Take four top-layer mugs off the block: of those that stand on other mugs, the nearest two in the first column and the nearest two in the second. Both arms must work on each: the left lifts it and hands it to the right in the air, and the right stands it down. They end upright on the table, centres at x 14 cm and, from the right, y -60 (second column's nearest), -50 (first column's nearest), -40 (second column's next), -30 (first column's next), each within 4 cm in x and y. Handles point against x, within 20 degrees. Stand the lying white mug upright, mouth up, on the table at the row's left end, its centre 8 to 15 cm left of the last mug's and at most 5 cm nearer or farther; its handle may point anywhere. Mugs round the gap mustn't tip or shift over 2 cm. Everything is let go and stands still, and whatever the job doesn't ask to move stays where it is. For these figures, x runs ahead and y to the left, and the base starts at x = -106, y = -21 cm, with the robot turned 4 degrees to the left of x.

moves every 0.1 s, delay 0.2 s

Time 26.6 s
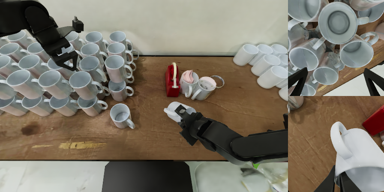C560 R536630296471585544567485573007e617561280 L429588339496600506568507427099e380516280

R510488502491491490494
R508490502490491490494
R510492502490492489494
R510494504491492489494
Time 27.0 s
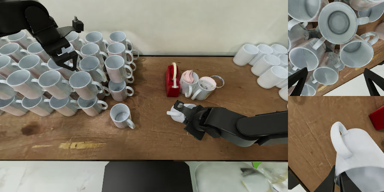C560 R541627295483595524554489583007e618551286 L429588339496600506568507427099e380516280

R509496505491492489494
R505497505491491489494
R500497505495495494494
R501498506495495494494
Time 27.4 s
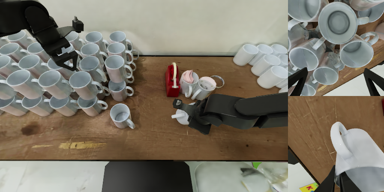C560 R546626295496600509544494590007e617544290 L429588339496600506568507427099e380516280

R506500501490493490494
R504499507491492489494
R503500507491492489494
R503500506493494492494
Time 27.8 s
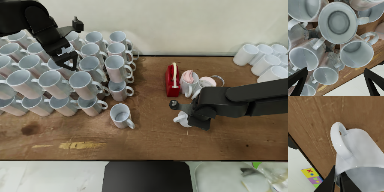C560 R548626295511599493533502594007e611540296 L429588339496600506568507427099e380516280

R503501505496496494494
R503500502498498496494
hold
hold
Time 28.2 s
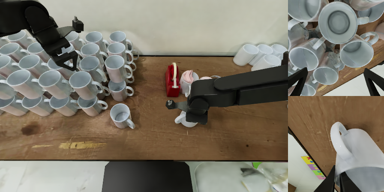C560 R549626296521597487528507596007e607539300 L429588339496600506568507427099e380516280

hold
hold
hold
hold
hold
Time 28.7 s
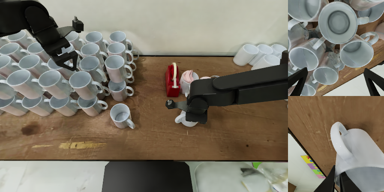C560 R549626297522597487528506596007e606538301 L429588339496600506568507427099e380516280

R499504500 L501507499500501500460
R500508500 L502513498500501500460
R500512499 L502520495499501501460
R501515498 L502526492498501501474e505502507
R501515497 L503528492498501500489e506502508
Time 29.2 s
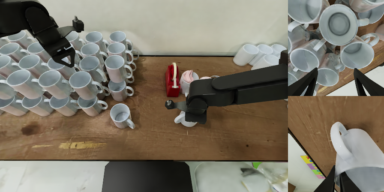C560 R549627297521597487527507596007e605539301 L429589340496600507568508427056e381517280

R502515495 L503524494498502501500
R502512496 L504517499
R501510497 L503518499
R500507497 L501523496
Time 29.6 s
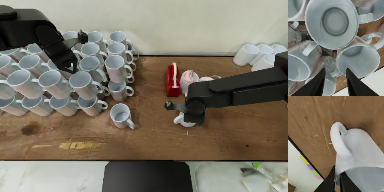C560 R549631297521597487527507596007e604540302 L430597338497600507567507426036e382518282

R500506496 L500524496
R501505496499500500526 L501522497
R501505496499500500526 L500520497
R501505496499500500520 L500517497498500501488
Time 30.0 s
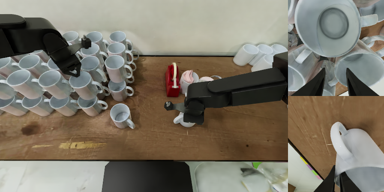C560 R549631298521597488527506596009e604541302 L430603338497600507567507426036e383520283

R501505496 L500515497498500501488
R501496497 L500511498499500501471
R501485498 L500508498499500501477
R501473499 L501507498499501501492
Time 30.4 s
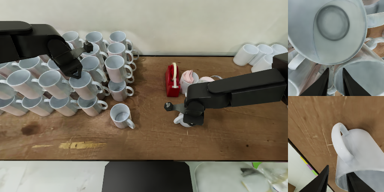C560 R549632297522597487527507596031e604540302 L430607338497600506567507426009e384522285

R497465500501500502500 L501507498499501501494
R497465505505502505500 L501507498499500501494
R497471503506503507500 L500506498499500500494
R496478501508505510500e517483490 L501502496
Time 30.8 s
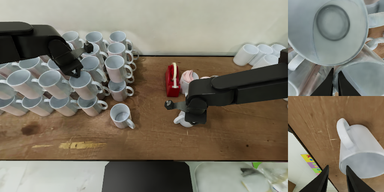C560 R548624297522597487527507596031e606537301 L430607338496600506567507426007e384522285

R494482503511507512500e518488488 L501497495
R496483504512506512500 L506492493499501500494
R496487499510506513500 L510487494500503500494
R495488499511507513500 L520487495500506499494
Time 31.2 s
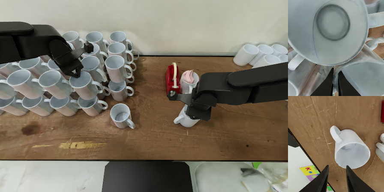C560 R546616300505600502536496593031e612533297 L430607337495600505567507426007e384522285

R493490497510507514500 L525485499501508499494
R493490495509507514500 L534487502501510499494
R496489499510508513500 L541489502501512499494e518492521
R494490497510507513500 L543490502502513498494e521492522
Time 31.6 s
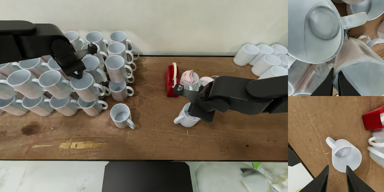C560 R543613302489598518546489588031e618534292 L435605335495600504562507422007e385521286

R494490497511507513500 L540490501501513499494
R494490497510507513500 L539492500500513499494
R495490498510507514500 L540491502501513499494
R495489499510507514500 L539490503501512499494
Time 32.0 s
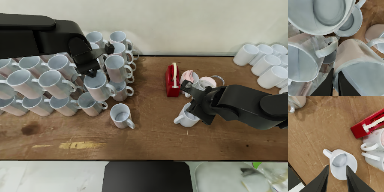C560 R540609304473588539560484579031e623540285 L452603335497600505547506412007e394520295

R496491498509508512500 L538490504501512499494
R494490499510508513500 L538490507502512500494
R493490498510507513500 L538490509502511500494e530489520
R494490498510507513500 L537490511502511499494e531487519
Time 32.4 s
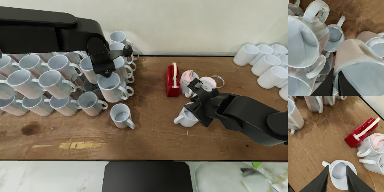C560 R538605306463573557572483568031e625546280 L467602334498600504531505405007e403519302

R493490499510507514500 L535490510502511500494
R493490500510507513500 L534493508501510500494
R493490501510507513500 L536492508501510500494
R490490502511506514514e494529486 L537490510501510499494
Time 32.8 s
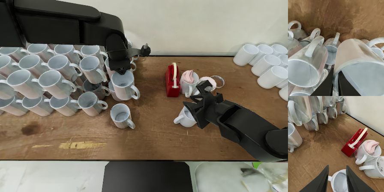C560 R537601308459555573582486556031e624555275 L481600336499600506515506401007e415518309

R492492502511507513514 L537489510501510499494
R496495503509508512508 L537489511502510499494
R494495504509507511500 L538488511502510499494
R497495504507507509500 L538488511502510499494
